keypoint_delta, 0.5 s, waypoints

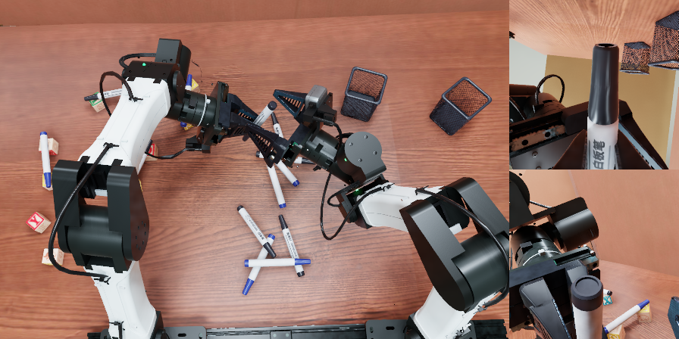R 1 673 355, -83 -11 54, 49 31 82, 100. L -18 708 352, 91 42 -7, 3 10 99, 14. Camera 896, -3 94 35, 100 3 0

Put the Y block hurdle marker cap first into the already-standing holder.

R500500500521512534479486466 L500500500500499495500500505
